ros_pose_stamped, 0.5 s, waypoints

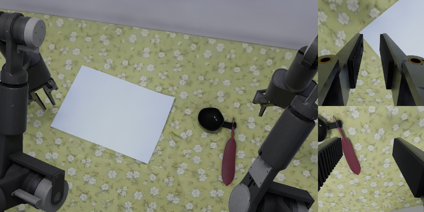R 529 -260 190, 4 -2 -100, -25 -97 1, 56. L 500 312 107, -3 -8 -100, 66 -75 4, 19. Camera 69 -65 1197, 40 7 -91, 18 -98 0
right_pose: {position: {x: 0.5288, y: -0.2597, z: 0.1898}, orientation: {x: 0.992, y: -0.128, z: 0.020, w: 0.006}}
right_gripper: {position: 0.0563}
left_pose: {position: {x: 0.5002, y: 0.3115, z: 0.1075}, orientation: {x: 0.935, y: 0.352, z: -0.029, w: 0.032}}
left_gripper: {position: 0.0192}

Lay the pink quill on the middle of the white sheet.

right_pose: {position: {x: 0.5416, y: -0.1912, z: 0.0898}, orientation: {x: 0.991, y: 0.009, z: 0.133, w: -0.004}}
right_gripper: {position: 0.0480}
left_pose: {position: {x: 0.5219, y: 0.2606, z: 0.0475}, orientation: {x: 0.933, y: 0.350, z: -0.031, w: 0.074}}
left_gripper: {position: 0.0000}
